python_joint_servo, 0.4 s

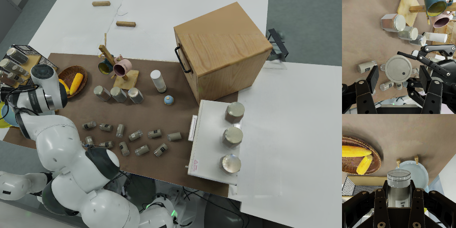R joints 31 28 19 -81 27 134 121, 479 280 256, -3 64 -77, -100 -4 0, 40. L joints -2 -29 9 -141 -48 121 1, 471 310 283, 36 -63 -69, 33 -60 73, 67. Camera 246 -572 936, 31 23 -92, 20 -96 -17
right.servo_j([0.542, 0.495, 0.338, -1.411, 0.467, 2.336, 2.105])
right.gripper.move(0.040)
left.servo_j([-0.038, -0.512, 0.159, -2.463, -0.841, 2.113, 0.023])
left.gripper.move(0.067)

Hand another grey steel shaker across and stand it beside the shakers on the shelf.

right.servo_j([0.541, 0.489, 0.336, -1.417, 0.466, 2.329, 2.106])
right.gripper.move(0.000)
left.servo_j([-0.048, -0.507, 0.169, -2.457, -0.838, 2.111, 0.009])
left.gripper.move(0.068)
